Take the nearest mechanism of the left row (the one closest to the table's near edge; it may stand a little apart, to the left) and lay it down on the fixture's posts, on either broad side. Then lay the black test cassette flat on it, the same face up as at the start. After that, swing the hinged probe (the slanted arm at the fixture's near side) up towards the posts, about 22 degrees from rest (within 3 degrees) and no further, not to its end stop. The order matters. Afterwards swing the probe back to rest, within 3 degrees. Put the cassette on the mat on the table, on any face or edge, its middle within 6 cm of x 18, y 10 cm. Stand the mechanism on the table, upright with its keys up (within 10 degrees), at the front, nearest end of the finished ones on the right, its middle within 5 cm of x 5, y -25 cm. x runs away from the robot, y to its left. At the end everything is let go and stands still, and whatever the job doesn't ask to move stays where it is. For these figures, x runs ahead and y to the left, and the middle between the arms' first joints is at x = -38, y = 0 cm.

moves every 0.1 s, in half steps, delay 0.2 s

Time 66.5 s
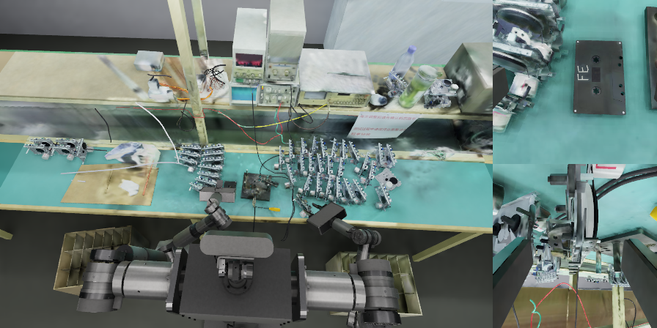C559 R574815377458564564418503443046e604810261 L471809400505577564600499494077e417804320

R502484506
hold
hold
hold
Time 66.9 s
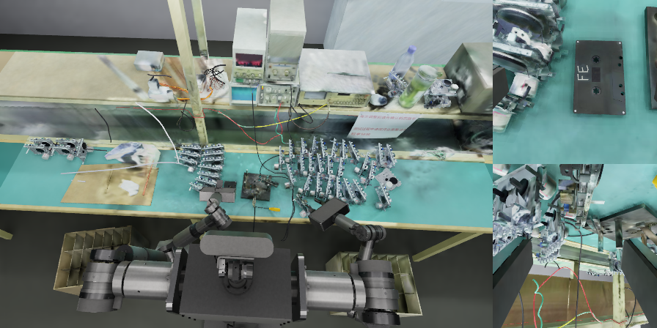C559 R574806378458563566418504443046e606811268 L471809400505577564600499494077e417804320

hold
hold
hold
hold
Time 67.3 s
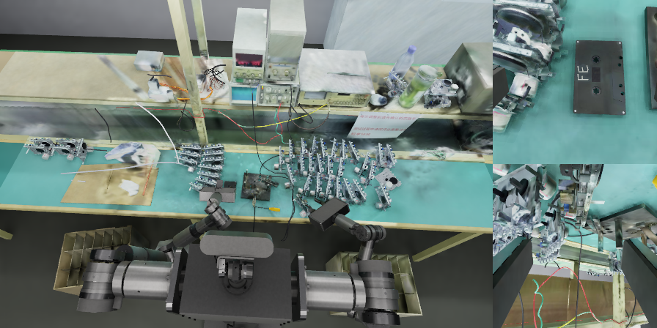C559 R574806378458563566418504443046e606811268 L471809400505577564600499494077e417804320

hold
hold
hold
hold
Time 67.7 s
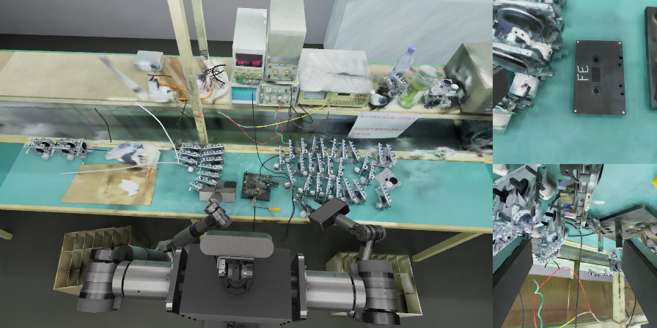C559 R574806378458563566418504443046e606811269 L471809400505577564600499494077e417804320

hold
hold
hold
hold
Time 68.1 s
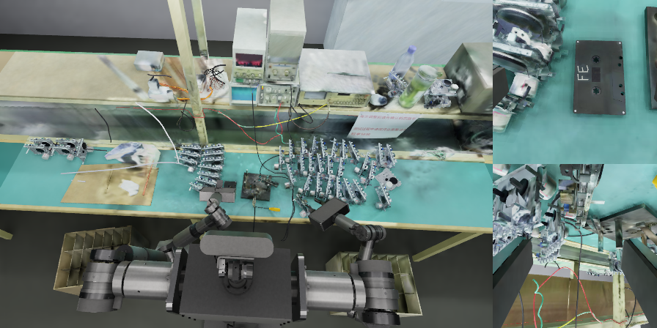C559 R574806378458563566418504443046e606811268 L471809400505577564600499494077e417804320

done
